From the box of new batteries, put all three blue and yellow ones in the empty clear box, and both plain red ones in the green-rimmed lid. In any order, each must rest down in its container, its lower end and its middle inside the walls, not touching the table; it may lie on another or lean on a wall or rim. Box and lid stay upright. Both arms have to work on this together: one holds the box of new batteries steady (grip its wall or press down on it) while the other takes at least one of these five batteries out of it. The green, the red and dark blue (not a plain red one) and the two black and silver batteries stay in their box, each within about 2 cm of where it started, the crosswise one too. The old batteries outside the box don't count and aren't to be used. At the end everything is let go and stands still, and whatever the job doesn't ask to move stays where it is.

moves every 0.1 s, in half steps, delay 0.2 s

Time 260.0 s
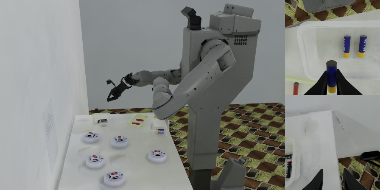C520 R437702753427568495502509600029e565683817 L524710696500600500492500400013e528652588 E500540

L508512497502500500490e521522496
L512512497
L506506499500500498504
hold
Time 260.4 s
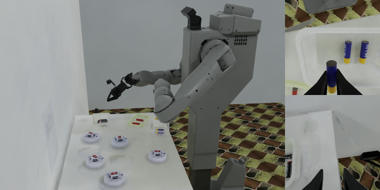C520 R437702753427568495502509600029e565683817 L526712695501600501493501400013e530655587 E500540

hold
L498498500500500500490
hold
L498498500500500500504
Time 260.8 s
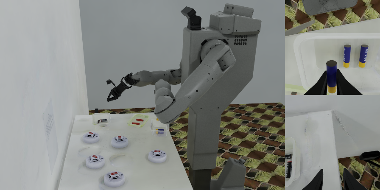C520 R437702753427568495502509600029e565683817 L527713695501600501492501400013e531655587 E500540

L498522500
L496540502
L496538500500498500490
L506534499e526534503
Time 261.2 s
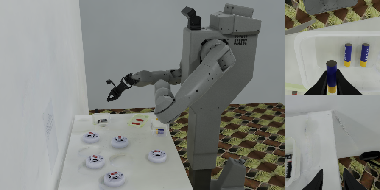C520 R437702753427568495502509600029e565683817 L525715695500600501493501400013e531657587 E500540

L504528502500500500504e528536503
L508532501
L508530497
L500520498500500500490
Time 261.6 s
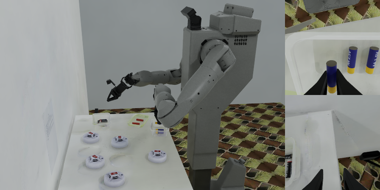C520 R437702753427568495502509600029e565683817 L526722695501600501493501400013e535661587 E500540

L500514500e516520502
L500514500500500500504e520522504
L508518499
L508520499
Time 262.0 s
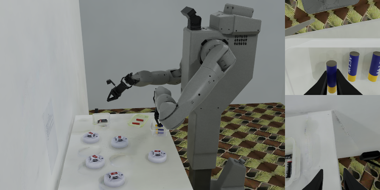C520 R437702753427568495502509600029e565683817 L525724696500600502493502400013e536663588 E500540

L502514498498500500490
L500508500498500500514
L500504500500500500510e508510501
L502502500500500500507e510510501
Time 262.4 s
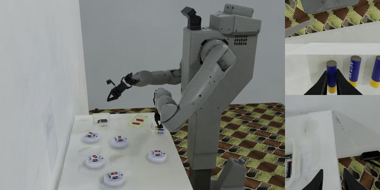C520 R437702753427568495502509600029e565683817 L525726695500600501493501400013e538665588 E500540

L504504498
hold
hold
hold
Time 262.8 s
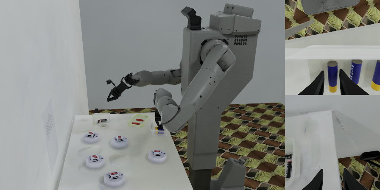C520 R437702753427568495502509600029e565683817 L526727696501600501493501400022e539666588 E500540

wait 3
L500480500
L500460500
L500430502
L496410504
L496404502
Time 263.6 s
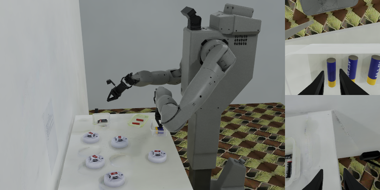C520 R437702753427568495502509600029e565683817 L526722695501600500493500400022e538665588 E500540

L498408502e452440495
L500430502e450434495
L494440499e454436497
L492464501
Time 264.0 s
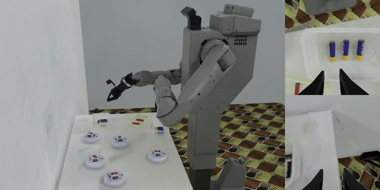C520 R437702753427568495502509600029e565683817 L526704695502600500493500400022e532657588 E500540

L496488502
L506502503
L506502503
L504502502
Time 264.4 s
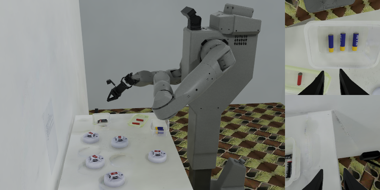C520 R437702753427568495502509600029e565683817 L525699695500600500493500400022e527651587 E500540

L504502502
L504502502
hold
hold
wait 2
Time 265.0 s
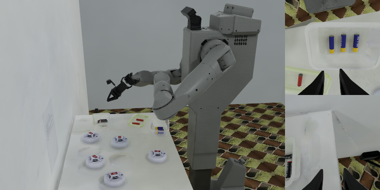C520 R437702753427568495502509600029e565683817 L525699695500600500493500400022e527651587 E500540

hold
hold
hold
hold
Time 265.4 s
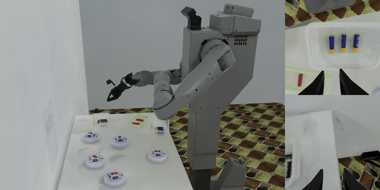C520 R437702753427568495502509600029e565683817 L525699695500600501493501400022e527651587 E500540

hold
hold
hold
hold
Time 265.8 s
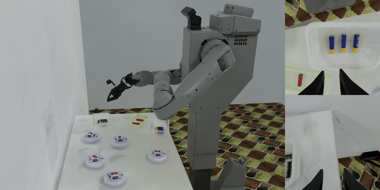C520 R437702753427568495502509600029e565683817 L525699695500600501493501400022e527651587 E500540

hold
hold
hold
hold
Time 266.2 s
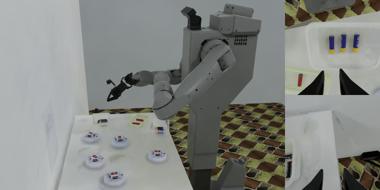C520 R437702753427568495502509600029e565683817 L525699695500600501493501400022e527651587 E500540

done
